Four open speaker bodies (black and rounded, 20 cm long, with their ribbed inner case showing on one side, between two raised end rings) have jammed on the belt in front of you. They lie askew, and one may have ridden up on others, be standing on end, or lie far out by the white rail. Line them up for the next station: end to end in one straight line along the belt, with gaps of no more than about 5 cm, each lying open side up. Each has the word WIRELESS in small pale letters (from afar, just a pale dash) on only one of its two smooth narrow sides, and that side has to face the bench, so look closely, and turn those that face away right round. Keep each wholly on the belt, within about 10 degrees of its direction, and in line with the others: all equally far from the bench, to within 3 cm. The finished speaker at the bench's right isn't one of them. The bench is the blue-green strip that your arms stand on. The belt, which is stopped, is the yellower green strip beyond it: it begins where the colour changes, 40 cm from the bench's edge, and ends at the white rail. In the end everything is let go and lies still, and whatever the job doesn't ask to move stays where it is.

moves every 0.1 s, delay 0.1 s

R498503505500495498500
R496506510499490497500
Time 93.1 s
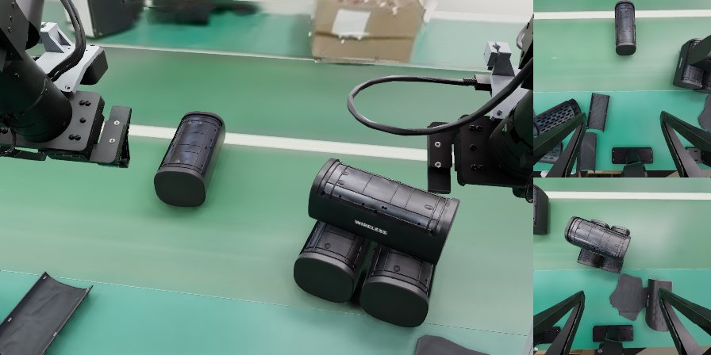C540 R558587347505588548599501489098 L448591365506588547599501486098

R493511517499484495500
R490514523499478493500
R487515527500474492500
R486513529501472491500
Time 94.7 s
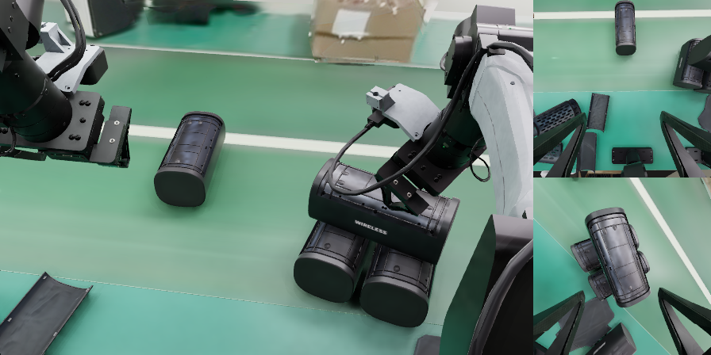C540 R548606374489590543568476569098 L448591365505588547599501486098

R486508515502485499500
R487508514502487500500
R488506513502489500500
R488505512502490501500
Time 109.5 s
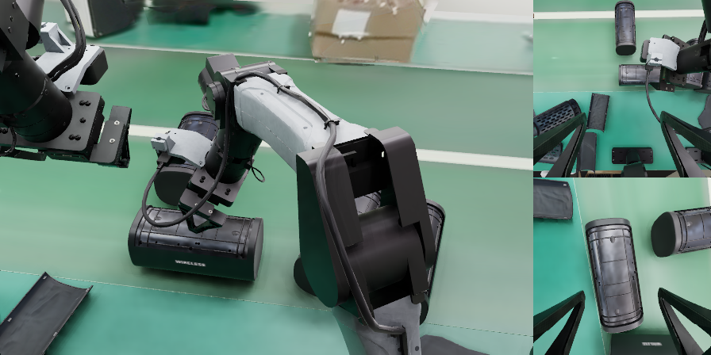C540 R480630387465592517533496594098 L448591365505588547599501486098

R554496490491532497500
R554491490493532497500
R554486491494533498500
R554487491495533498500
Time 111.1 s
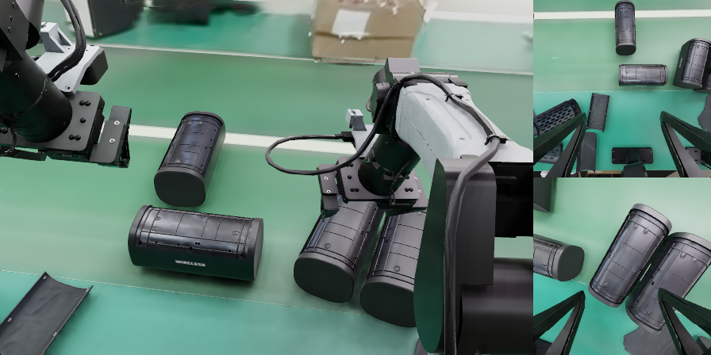C540 R537628380484594530599514508098 L448591365505588547599501486098

R548502489500530502500
R543502490500528502500
R537502490500524501500
R524500491499517500500
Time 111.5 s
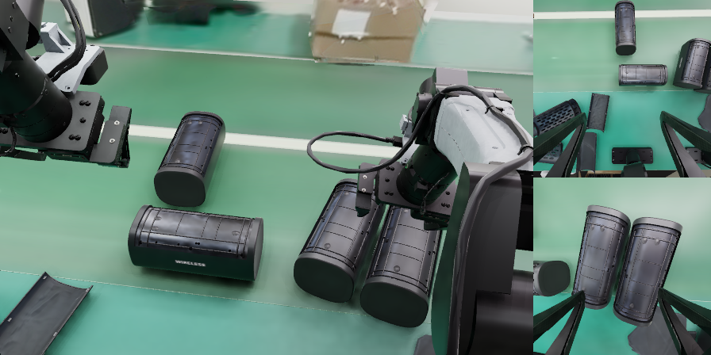C540 R549629378488593534597518483098 L448591365505588547599501486098

R519503493498514499500
R517506493497512499500
R518509493497511499500
R519511493496511499500
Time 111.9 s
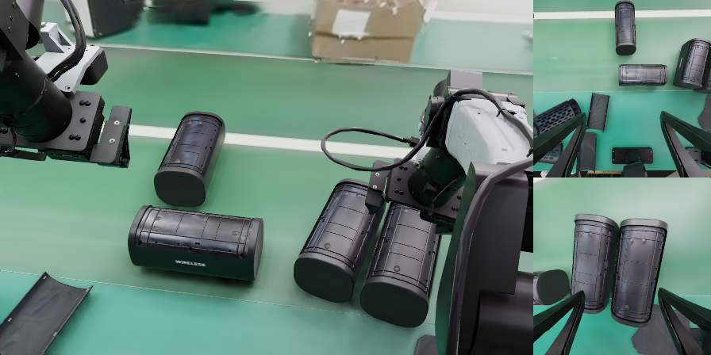C540 R553629379490593536595520475098 L448591365505588547599501486098

R517514493495510499500
R515515493494510500500
R515518492493509500500
R515520492493509500500
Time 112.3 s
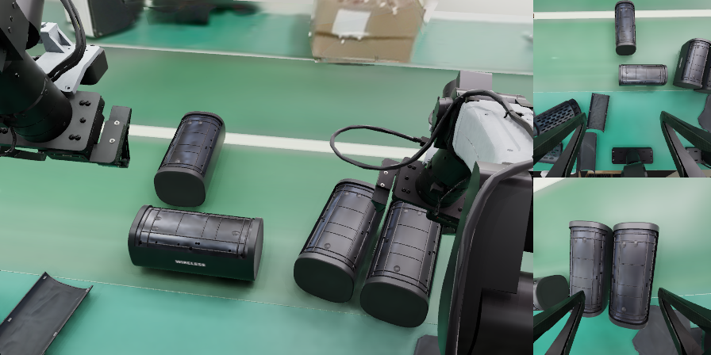C540 R555629379491593537593521471098 L448591365505588547599501486098

R513518492493508499500
R511515492494507499500
R509514492494506499500
R509513492494506499500
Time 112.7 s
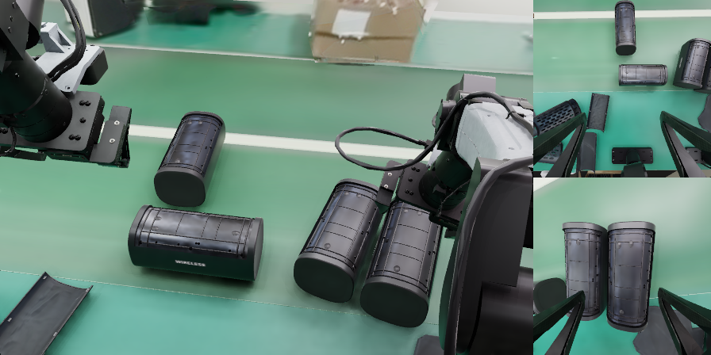C540 R556630379491593536593521469098 L448591365505588547599501486098

R509513491494505499500
R509513491494505499500
R508512492495505499500
R505509493496503499500
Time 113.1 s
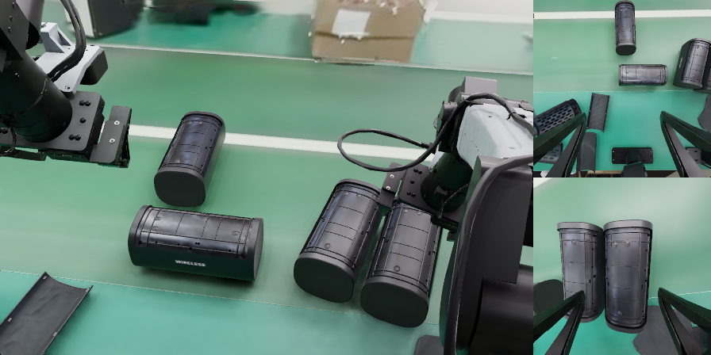C540 R557632378492594534592520466098 L448591365505588547599501486098

R502505495497502499500
R501502497
R500501498
R499501498
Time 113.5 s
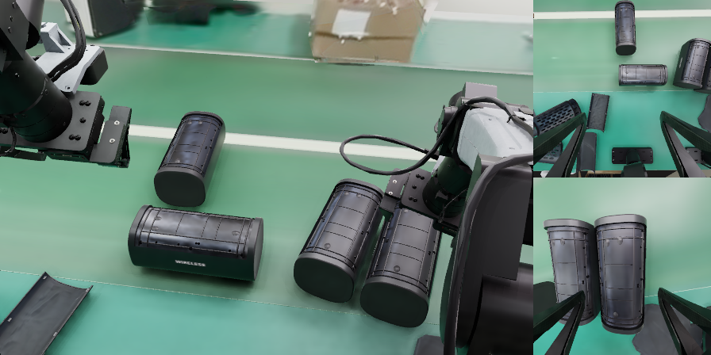C540 R558634378494594533591519463098 L448591365505588547599501486098

R499501498
R499500498
R499501498
R499501498
R499500498
R499500498
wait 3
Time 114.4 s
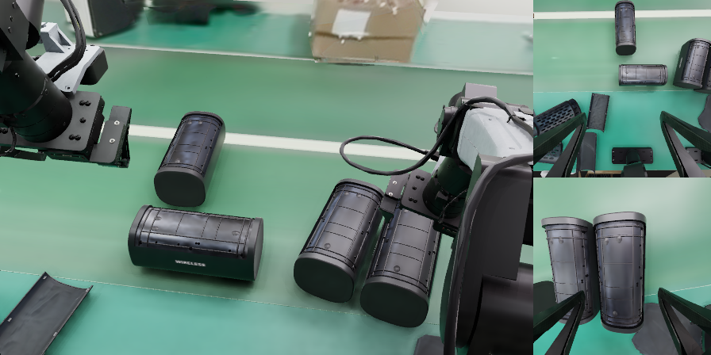C540 R558634377494595532591518463098 L448591365505588547599501486098

hold
R500509502498499501500
R501516503496500501500
R501518504495500502500
R500516504496500501500
R499511505497499501500
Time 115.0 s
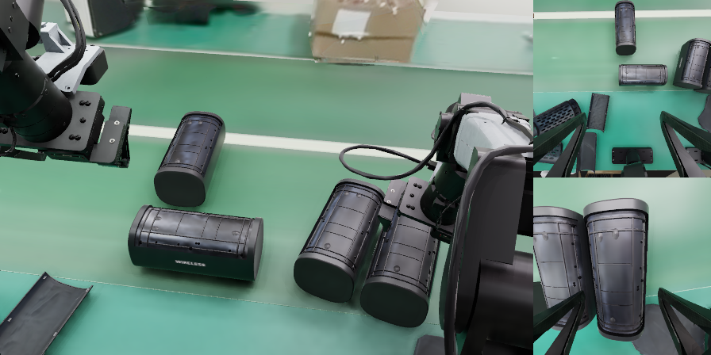C540 R558640377492596525591518462098 L448591365505588547599501486098

R499507506
R499506506499499501500
R499503507
R499502507500499500500
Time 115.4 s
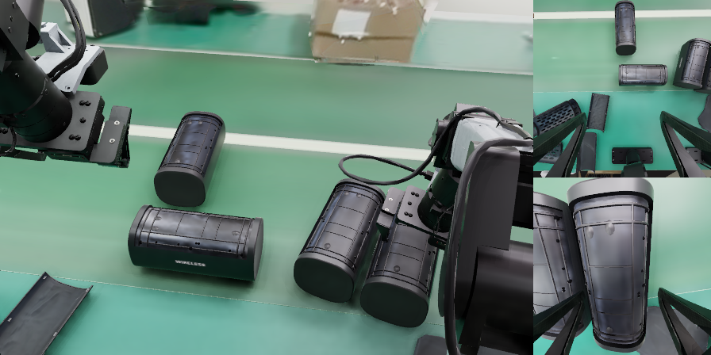C540 R558644376491597522591517461098 L448591365505588547599501486098

R498502508
R498503509500499500500
R500501509
R501498509
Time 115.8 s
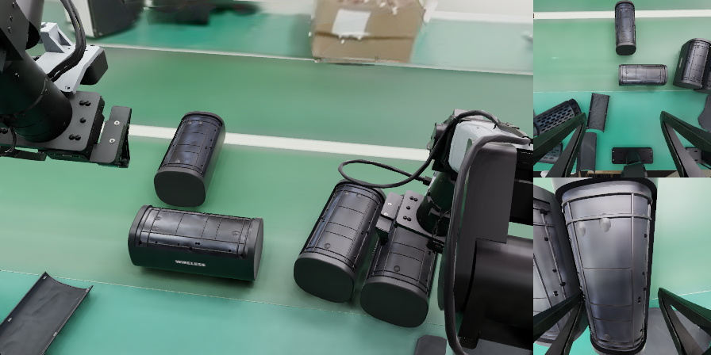C540 R558647376490598519590517461098 L448591365505588547599501486098

R501494510503499500500
R501493510503500499500
R501493510503499499500
R501493509503499499500
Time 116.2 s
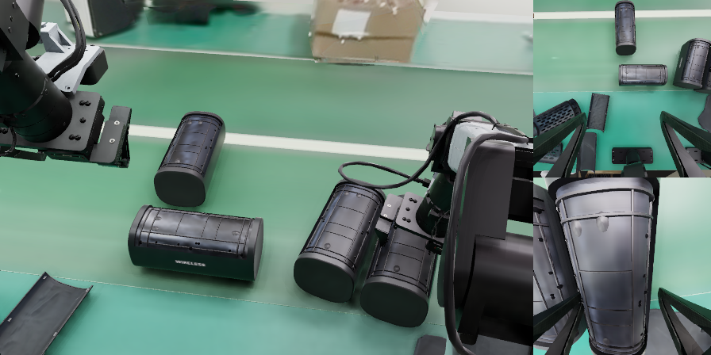C540 R558647377490598519590517461098 L448591365505588547599501486098

R500495506
R499497503
hold
hold
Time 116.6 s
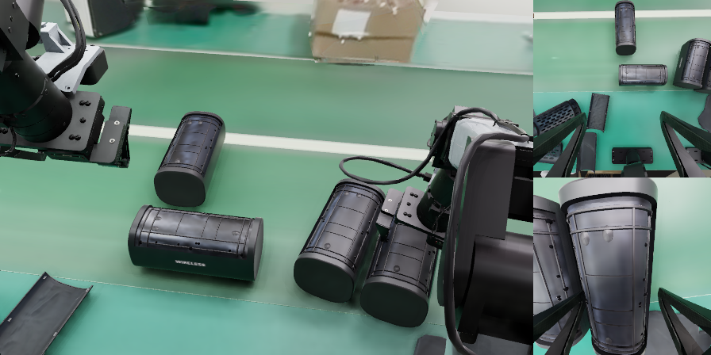C540 R558645378491597521591517461098 L448591365505588547599501486098

hold
R492501505
R486503509499500499500
R487506509498500495500
R493509505496501492500
R496510503496502491500
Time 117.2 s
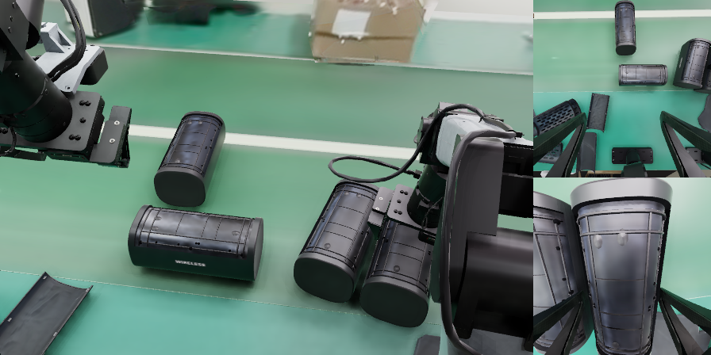C540 R556647380498598517592509463098 L448591365505588547599501486098

R497510502496502491500
R498509502497502494500
R499506501499502496500
R499504501500502499461
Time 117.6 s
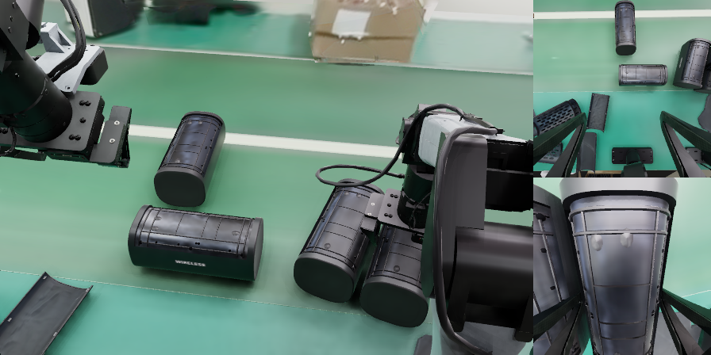C540 R556648380505599514593501463098 L448591365505588547599501486098

R498503501500501500461
R497503501500501500464
R497503501500501500464
R497503501500501500464
R498494501503501500490
R499486501505501500490
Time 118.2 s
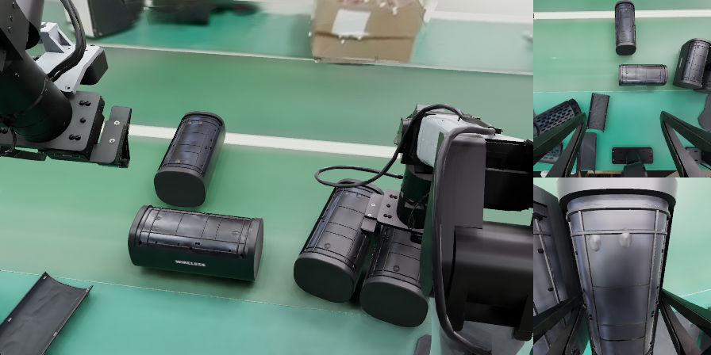C540 R556648380506599514593500462096 L448591365505588547599501486098

R504471499509501499490
R509455498513501498490
R509456498513501498490
R509458499513501498490
R507467499510500499490
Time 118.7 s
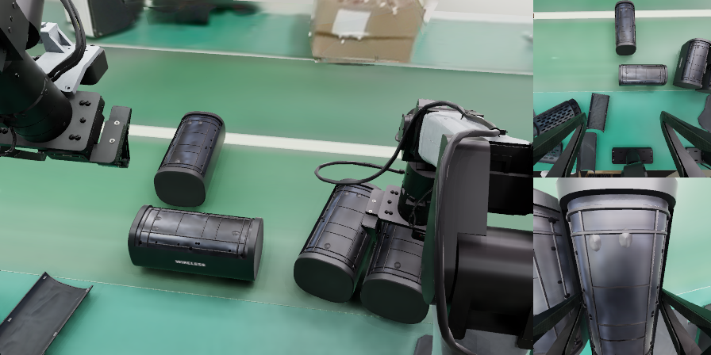C540 R556643380507598519593501462096 L448591365505588547599501486098

R506476499508500499490
R506479499507500499490
R506479499507500499490
R506478500507500499490
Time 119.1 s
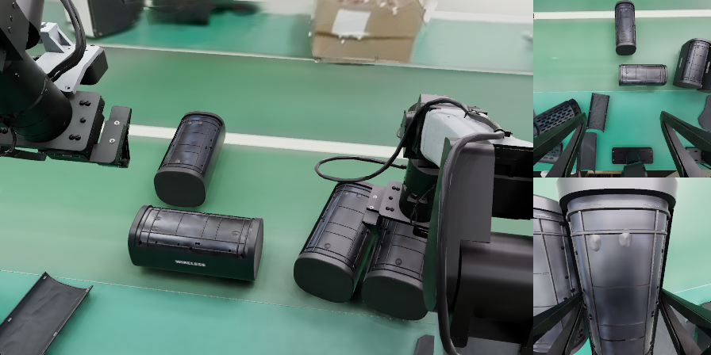C540 R557642379507598519593501462096 L448591365505588547599501486098

R505480502507500499490
R503486503505499499490
R500495503
R499502503
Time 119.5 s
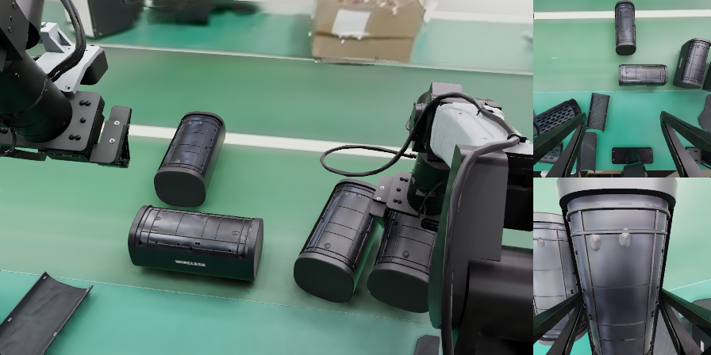C540 R558637379508597525593502462096 L448591365505588547599501486098

R499502503
R499502503
R507501500499496501490
R515499498497491501490
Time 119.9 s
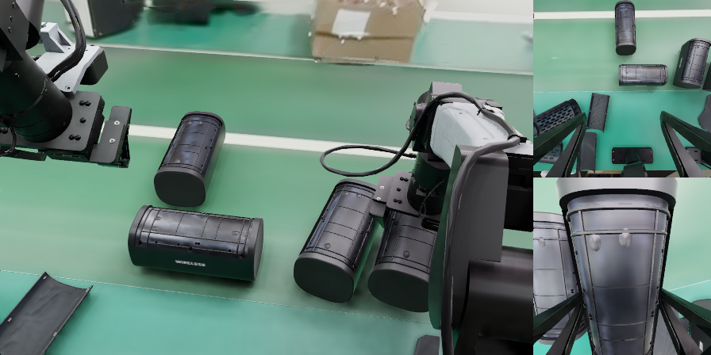C540 R558637379508597525593502464096 L448591365505588547599501486098

R526497494494485502490
R533495491492480502490
R534496491491476503490
R531501489490474505490
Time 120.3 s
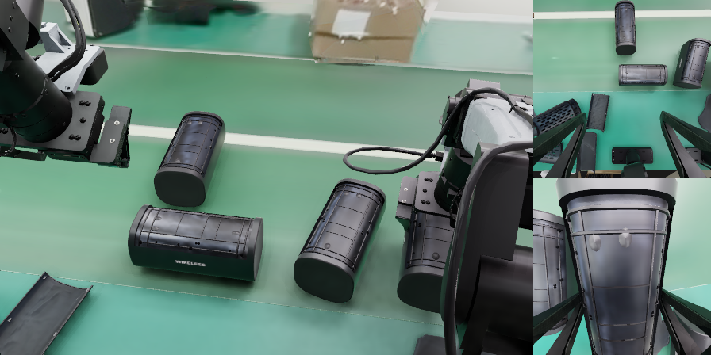C540 R572634377504597523598501478096 L448591365505588547599501486098

R515506490490456500490
R501508492491439495490
R491507494493426491490
R488505498495420489490
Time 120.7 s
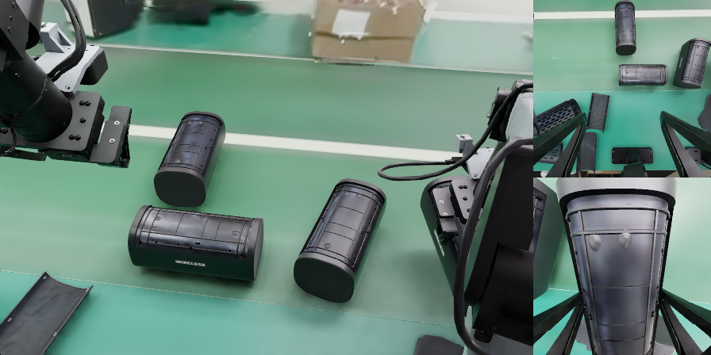C540 R577634374501598518598495521096 L448591365505588547599501486098

R490504500497418488490
R491504501498416488490
R503505497496431494490
R513507494494447500490
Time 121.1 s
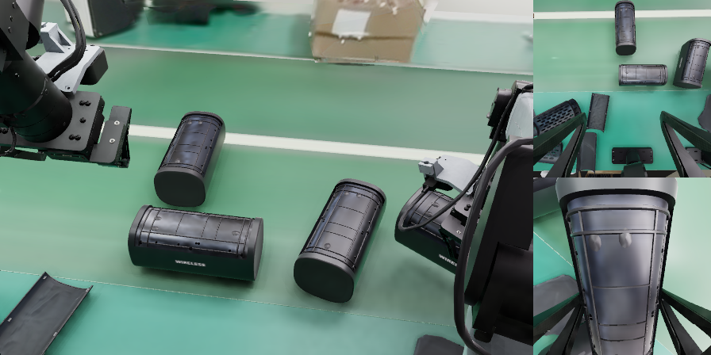C540 R576634374501598518554484583096 L448591365505588547599501486098

R512508494493467504490
R515512489492477506490
R510514487491481508490
R506514487491482509490
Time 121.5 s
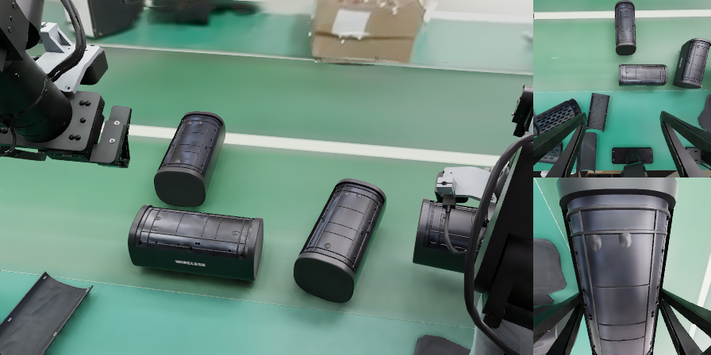C540 R584636374498599515528486595096 L448591365505588547599501486098

R503513489492486509490
R497514489492490509490
R492514491491493510490
R490515492491495510490
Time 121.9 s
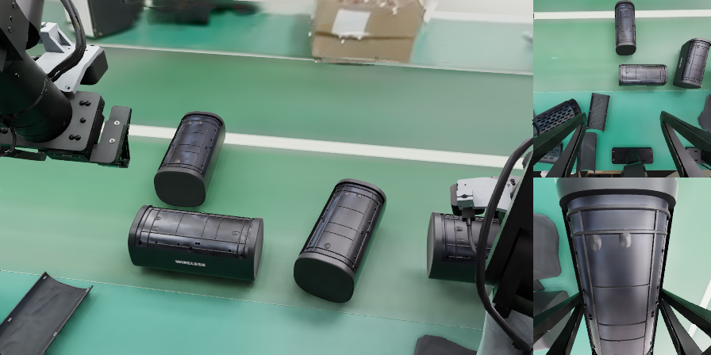C540 R588638372496599512518489598096 L448591365505588547599501486098

R490516492491497510490
R490516491491498510490
R490515490491498510490
R490512491492499510490
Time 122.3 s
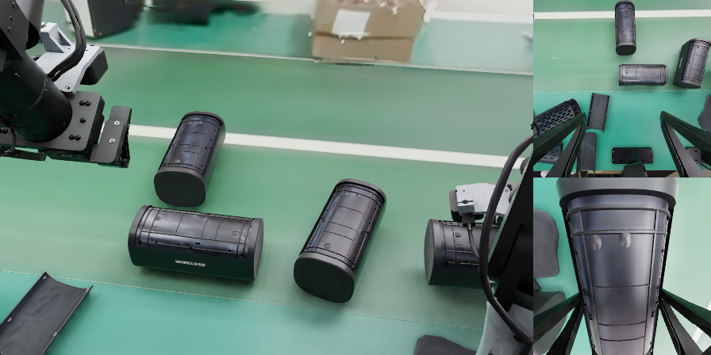C540 R588641373493599509515492599096 L448591365505588547599501486098

R490510490493499509490
R490507490493500509490
R489506490493500508490
R489506490493501508490
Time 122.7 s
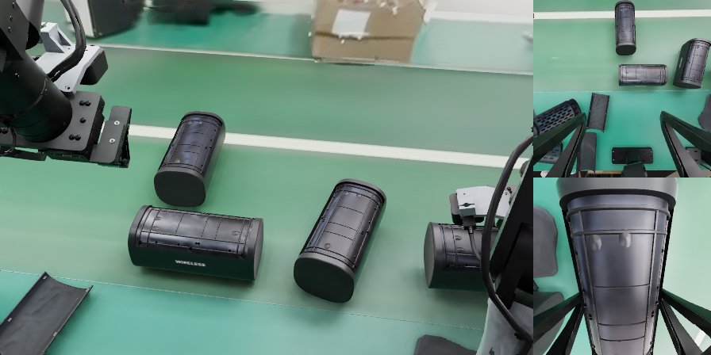C540 R589642373493599509514492599096 L448591365505588547599501486098

R489506490493501508490
R490506490493501508490
R491504490494501507490
R492502491495501505490
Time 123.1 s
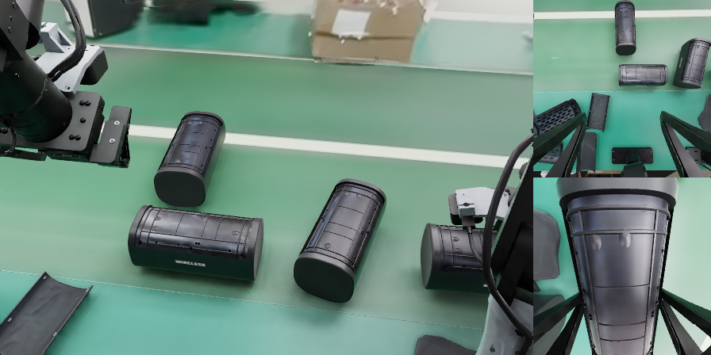C540 R587644372488599506514496599096 L448591365505588547599501486098

R494500493497500503490
R496499496
R499499498
hold
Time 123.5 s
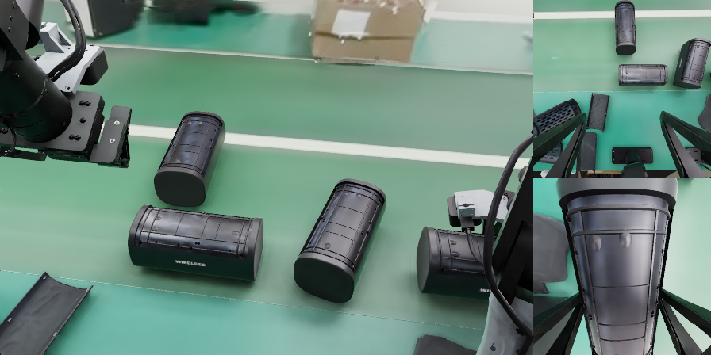C540 R586644371485599503515499599096 L448591365505588547599501486098

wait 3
R501504500499500500490
R501509500498500501490
R501512500
R501515500497499502490
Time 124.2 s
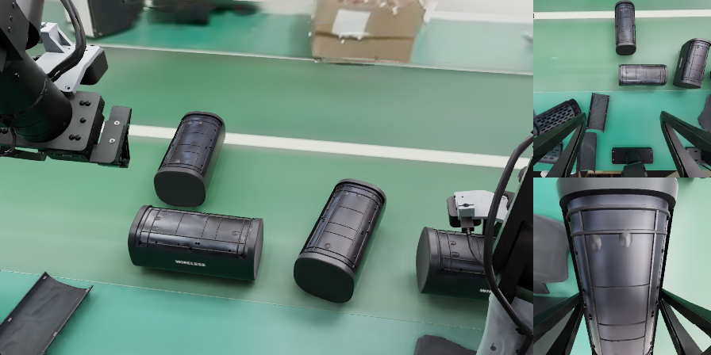C540 R586645371485599502515500599096 L448591365505588547599501486098

R500513500497499501490
R501511500
R500506500499499500514
R500504500
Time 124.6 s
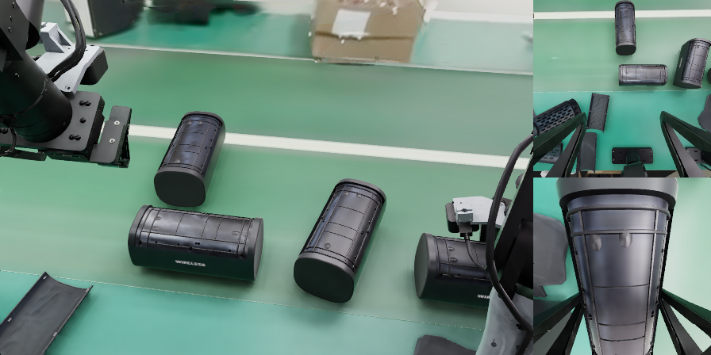C540 R586647370483599500515502599097 L448591365505588547599501486098

R501503500
R501504500
R501505500
R500506500
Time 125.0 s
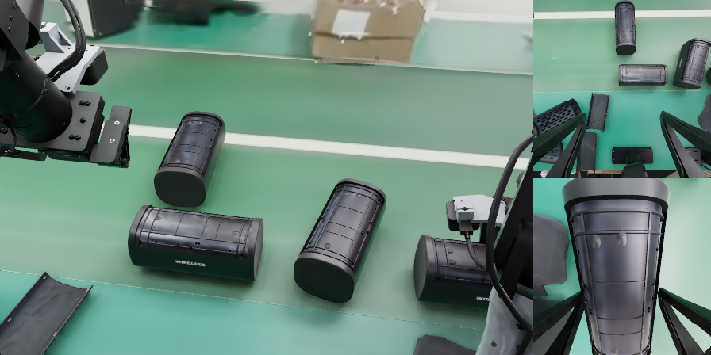C540 R586647371483599500515502599098 L448591365505588547599501486098

R502492500503500498500 L503507513
R503477500506500495500 L506514526501500501500
R503477500506500495500 L505514527
R501469501508504495500 L505517533502499502500
R498468501508508495500 L504516538503497503500
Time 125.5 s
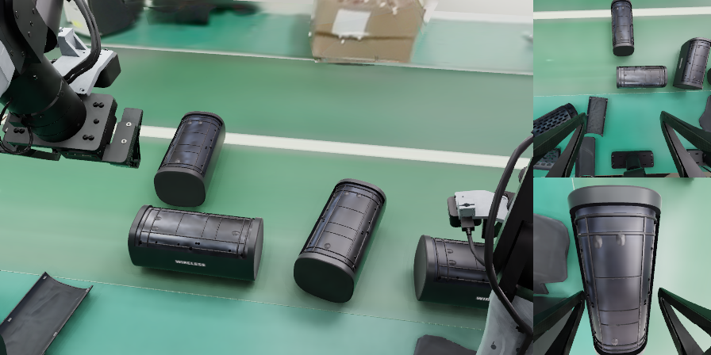C540 R586641371486599505515497599098 L451595371506588546599501484098

R496468501508511495500 L506518544504497503500
R495475501507511496500 L504516537504497503500
R491485502504513498500 L503516538504497503500
R488494503502516500500 L503515540505497503500
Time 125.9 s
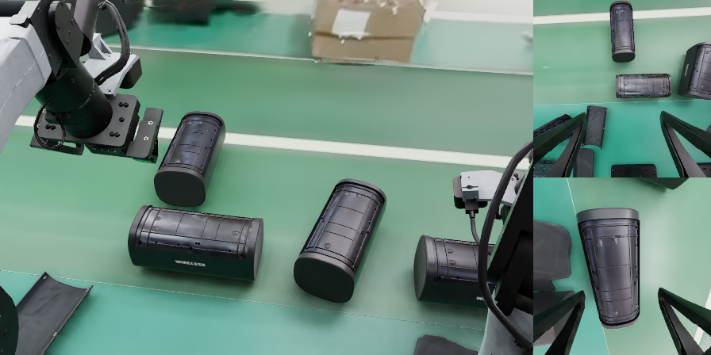C540 R586633371490599512523490597098 L453601380505588547599503484098

R484498505502518501500 L506518546505497503500
R484498505502514501500 L505515538504497503500
R484495506503515501500 L504514538505497503500
R485494507504517501500 L504512540505497503500
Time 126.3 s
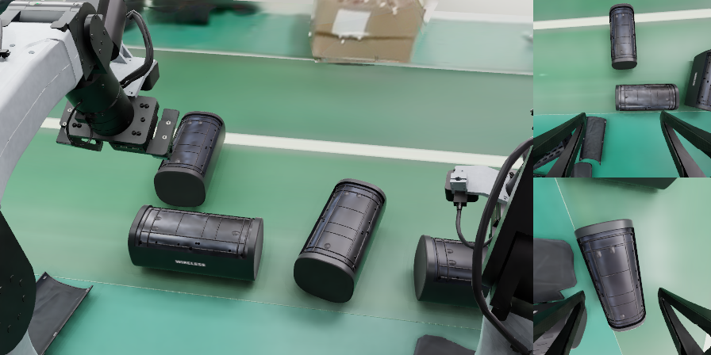C540 R582633372490599513535492593098 L455607390503588547599505484098

R482496507503518501500 L506515546506497503500
R484496507503515501500 L505511540505498503500
R484497508503516501500 L505506542507498503500
R485497507503517501500 L506501545509497503500
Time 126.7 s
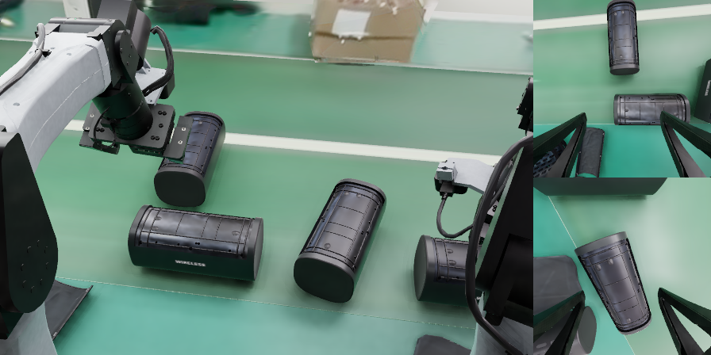C540 R578633373490598514548492587098 L457616400501589545598507484098

R483497507503519502500 L507503550509497503500
R486496506503515501500 L506504541507498502500
R485496507504516501500 L506507541507497502500
R484496507504517501500 L506506543507497503500
